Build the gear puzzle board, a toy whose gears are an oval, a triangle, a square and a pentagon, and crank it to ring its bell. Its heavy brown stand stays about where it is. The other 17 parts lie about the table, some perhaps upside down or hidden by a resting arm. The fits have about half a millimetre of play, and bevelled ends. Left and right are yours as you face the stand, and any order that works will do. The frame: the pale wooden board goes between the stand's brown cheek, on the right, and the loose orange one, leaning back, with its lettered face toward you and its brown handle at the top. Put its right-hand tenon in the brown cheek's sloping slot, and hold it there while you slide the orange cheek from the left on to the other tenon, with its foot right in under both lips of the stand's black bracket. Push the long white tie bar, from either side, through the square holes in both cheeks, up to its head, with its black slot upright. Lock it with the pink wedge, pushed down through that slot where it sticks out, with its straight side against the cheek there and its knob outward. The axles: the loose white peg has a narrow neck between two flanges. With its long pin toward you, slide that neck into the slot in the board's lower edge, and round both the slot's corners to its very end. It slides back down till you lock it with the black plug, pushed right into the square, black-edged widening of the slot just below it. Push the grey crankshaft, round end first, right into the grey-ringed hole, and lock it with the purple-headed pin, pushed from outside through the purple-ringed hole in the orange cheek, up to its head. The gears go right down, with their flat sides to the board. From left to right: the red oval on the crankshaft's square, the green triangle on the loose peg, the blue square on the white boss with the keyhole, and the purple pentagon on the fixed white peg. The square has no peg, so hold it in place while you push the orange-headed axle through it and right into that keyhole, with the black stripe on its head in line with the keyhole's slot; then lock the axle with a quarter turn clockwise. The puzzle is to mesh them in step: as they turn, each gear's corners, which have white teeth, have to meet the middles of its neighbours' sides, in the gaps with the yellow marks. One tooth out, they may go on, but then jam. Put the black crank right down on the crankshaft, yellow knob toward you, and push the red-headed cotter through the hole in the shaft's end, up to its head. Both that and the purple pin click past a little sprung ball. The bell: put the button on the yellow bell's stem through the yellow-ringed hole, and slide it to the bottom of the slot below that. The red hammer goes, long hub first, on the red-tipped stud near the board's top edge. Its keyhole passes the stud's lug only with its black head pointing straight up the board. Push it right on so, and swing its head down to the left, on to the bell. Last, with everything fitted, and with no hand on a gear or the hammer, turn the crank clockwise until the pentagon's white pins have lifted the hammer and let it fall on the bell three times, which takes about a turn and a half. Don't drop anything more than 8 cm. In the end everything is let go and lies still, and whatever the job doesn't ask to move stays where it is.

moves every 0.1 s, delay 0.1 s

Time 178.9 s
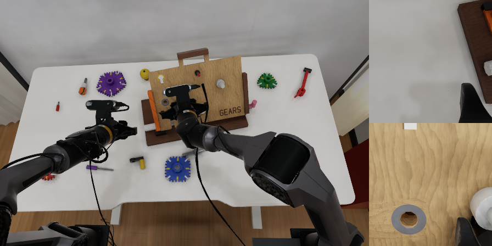C565 R488684352485564575598500519026 L440678329503582557600500496029

hold
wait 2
R502492491
R504485482
R501472480501500503513
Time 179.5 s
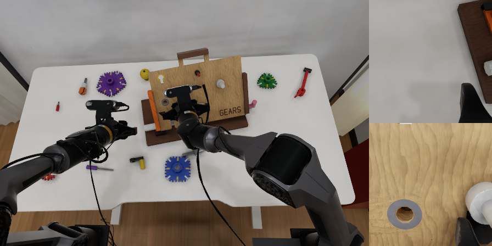C565 R489683351486565575598500518026 L440678329503582557600500496029

R496463482503499505513
R495465488503499505507
R496463497505501506500
R498462505507502507500
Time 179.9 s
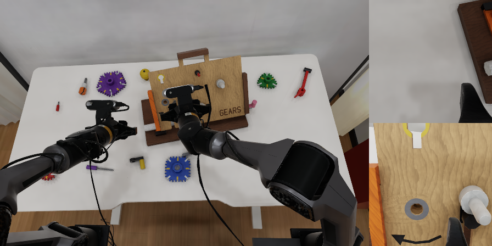C565 R488670346483561577598505518039 L440678329503582557600500496029

R499458510508502509500
R498468508506501507500
R502467512509501507500 L508499503501505500490
R508464517511503507500 L516497506502511500490
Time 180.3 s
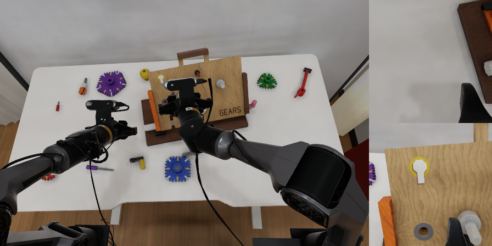C565 R488661347480555581598510517039 L440678329503582557600500496027

R513459521513504509500 L522496509503515500495
R517458521514505509500 L527494510504517500500
R518459520515504509500 L529494510504518499500
R517463518514503508500 L529494508504517499500
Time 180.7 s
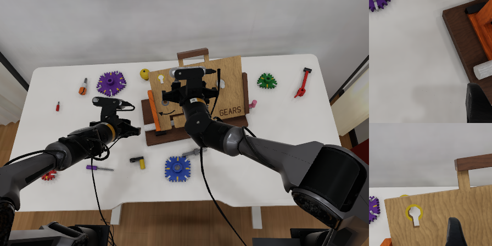C565 R493648354480540589597519513039 L445678332510581558598502480020

R517462516515502509500 L531494508505519499500
R517459515515501510500 L532493508505519499500
R514463512514501509500 L529493506505517500500
R513460510514499510500 L531493505506519500500
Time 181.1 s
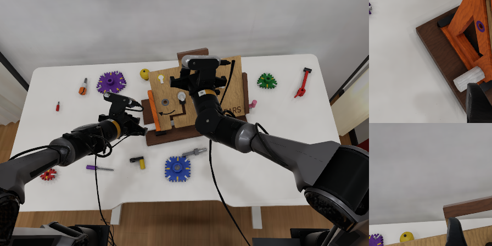C565 R498638358479526594596526514039 L452677334520578559594502465020

R513458508515498511500 L533494505506520500500
R510465506513497509500 L529495504505518499500
R509462503514495511500 L531499501505519499500
R508459500515493511500 L534502499505521500500
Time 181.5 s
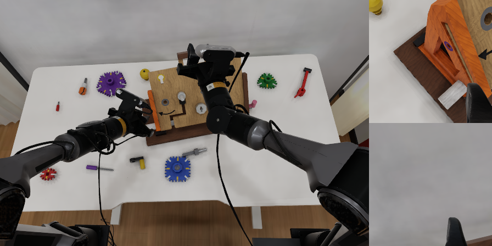C565 R502625360475508596591535521039 L460676335531576557584506446020

R505467499512494509500 L527502499504517500500
R504465495512492510500 L529507496502517499500
R503463491513489510500 L531513493501519499500
R502461487513486512500 L534521487501523500500
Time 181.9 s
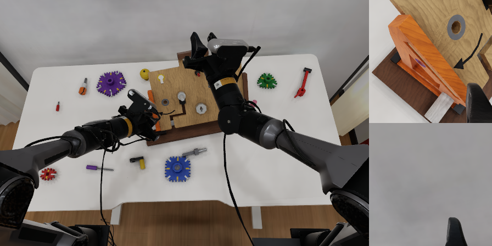C565 R504616360468495595586541531039 L467679334539575553574508434020

R500462484512484512500 L534526483500525500500
R498472486509488508500 L527518486500519500500
R497478484507487507500 L524519484499517499500
R496480482506485506500 L524522481499518498500
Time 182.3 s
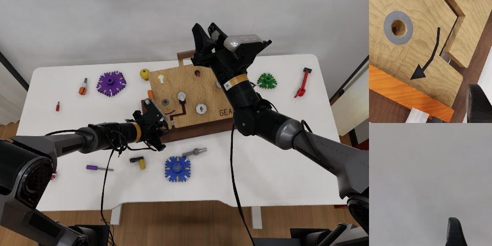C565 R505605355456479587573547549039 L475689329549577540556507418020

R497482483505486506500 L523521482499518498500
R495484479504485505500 L523522479498518497500
R494486476504483504500 L523524476498518497500
R494489479503485503500 L521520478498517497500
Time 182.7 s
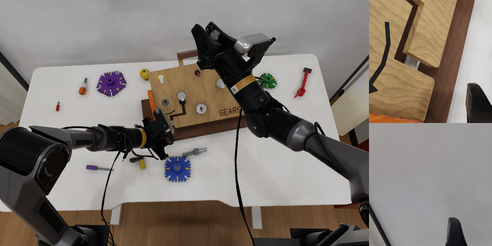C565 R504600349444473578561550561039 L480698322556578527540504408020

R493492475501482503500 L520518477499516497500
R493495470500480502500 L519517477498515496500
R492499465497477501500 L516510482500512496500
R492502462495476500500 L511503490500507496500
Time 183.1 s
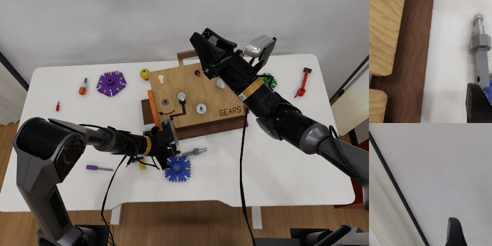C565 R502599340430471565545554572039 L484706315560578516526500403020

R492508461493476498500 L508498496501504497500
R493512461492477497500 L507497497500503498500
R495517462490478495500 L506497498
R497520462489479494500 L506497498
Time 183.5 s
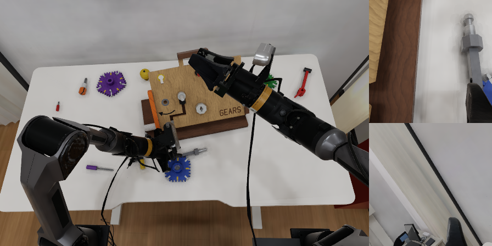C565 R500602328415477548527560575039 L484706315561578515523501403020

R499524463487481492500 L505497498
R500526463486482491500 L504498498
R502530467485484490500 L502499499
R503534469484485489500
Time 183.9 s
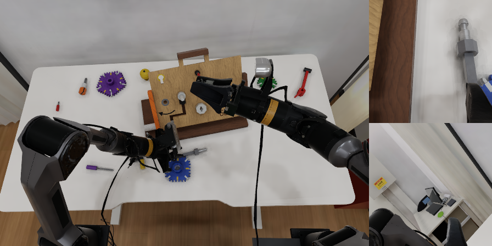C565 R500608318407489534518569570039 L485705314562577514522501402020

R503524479489490492500
R503527483488493493500
R504532485487494492500
R504530488488495493500
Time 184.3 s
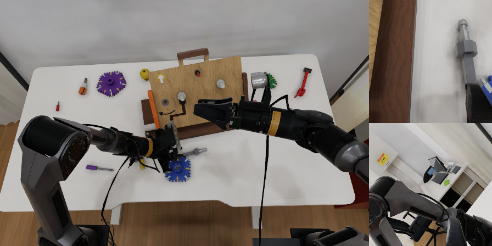C565 R501617310403502524517577561039 L485705314563577514522500402020

R503530489489496494500
R503530491489497495500
R502530493489497495500
R502528495490498495500
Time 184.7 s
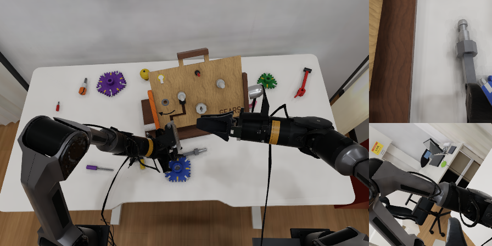C565 R502627306402511519519584551039 L485705314563577514522500402020

R501519498493498496500
R501516499495499497500
R501516499495499498500
R501516499495500498500
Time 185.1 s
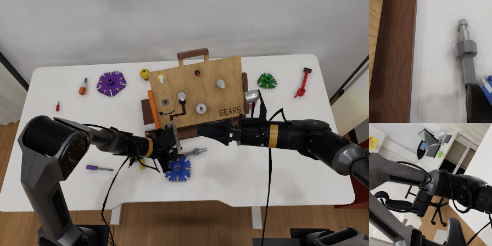C565 R502632304403515517521587545039 L485705314563577514522500402020

R501515499495500498500
R501514500496499498500
R501514500496499498500
R501514500496500498500
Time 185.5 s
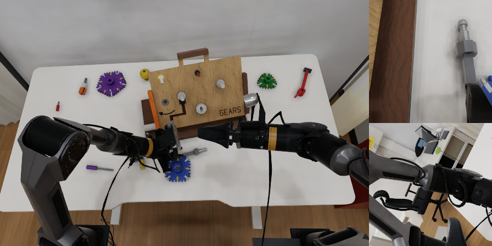C565 R502635304403517516522588542039 L485705314563577514522500402020

R501512499496500498500
R501509500497500498500
R500506501
R500506501
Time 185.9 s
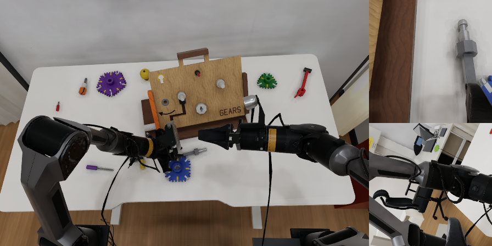C565 R502636303403518515522589540039 L485705314563577514522500402020

R500506502
R500506502
R500505502
R500503502
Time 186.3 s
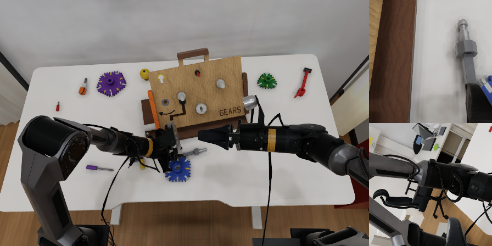C565 R502637303403519515523589539039 L485705314563577514522500402020

R500502502
R500500501
hold
hold
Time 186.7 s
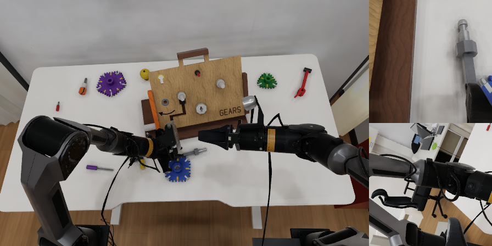C565 R502638304403519515524589538039 L485705314563577514522500402020

hold
L507508503500498500500
L512515505500497501500
L513516506500497501500
L511515506501497501500
L508514506
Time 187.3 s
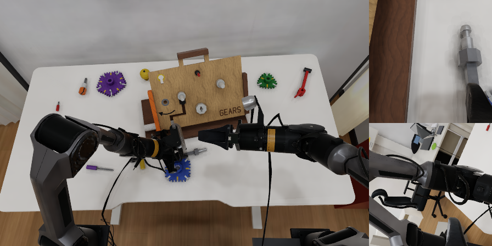C565 R502638304403519515524589538039 L490709314563576515524500403020

L506513505
L505511504
L504509503
L504509503
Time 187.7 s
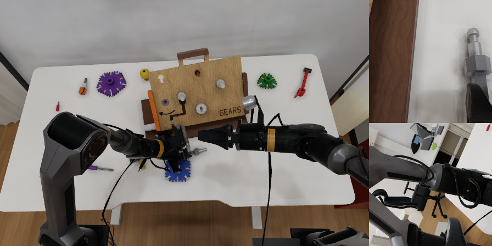C565 R502638304403519515524589539039 L492712316562577516525500403020

L504509503
L504509503
L503508502
L501505502
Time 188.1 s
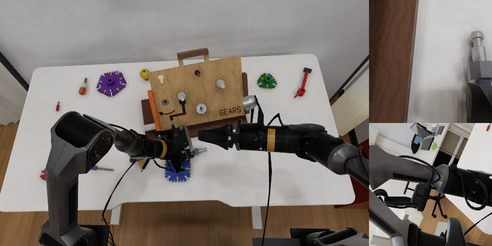C565 R502638304403519515524589539039 L494715316562577516525500403020

L499503501
L498502501
L498503501
L498503501500500501480
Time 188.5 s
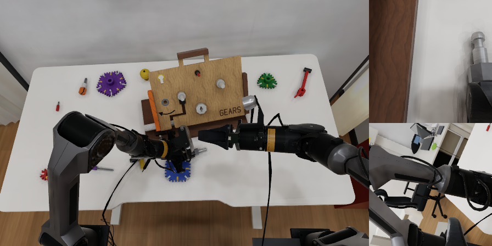C565 R502638304403519515524589539039 L495715316562577516525500403020

L498502501500500501480
L498502501500500501491
L498501500500500501491
L498501500500500501491
L498501500
L498501500
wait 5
L498489500
L497477499
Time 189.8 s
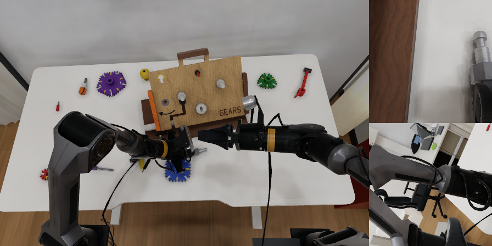C565 R502638304403519515524589539039 L494715317561577517525501403009

L489462498499494501491
L482450496500489501491
L472452496500483501491
L466459496501479501492
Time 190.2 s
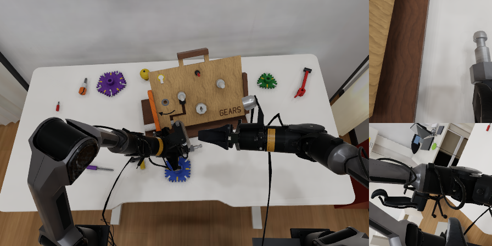C565 R502638304403519515524589539039 L488702316556580523533504406009

L465467502501477501491
L467471509502475500491
L470474514501474499491
L472476515501475499491
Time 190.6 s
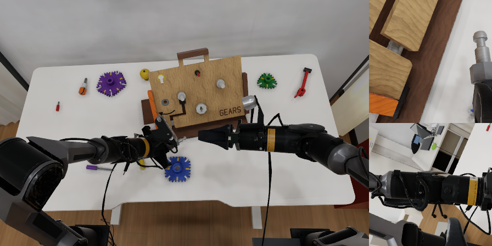C565 R502638304403519515524589539039 L476693318544581538557507418009

L474478512499475498491
L475479509497476498491
L476480506496476496492
L477481504496476495492
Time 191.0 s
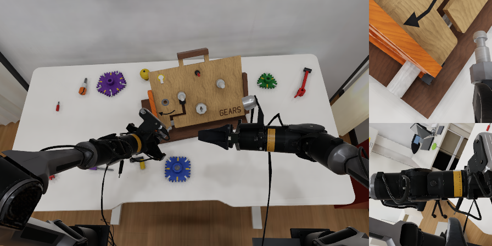C565 R502638304403519515524589539039 L468688321533583545574507434009

L478480503496475494492
L478480501496475494492
L479480500496475493492
L480480500496475493492
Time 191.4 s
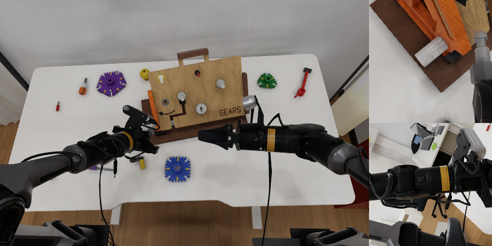C565 R502638304403519515524589539039 L458683321520586548591502458009

L485481501496475492492
L489482502495476491492
L497483504493477489492
L503484506492479488492
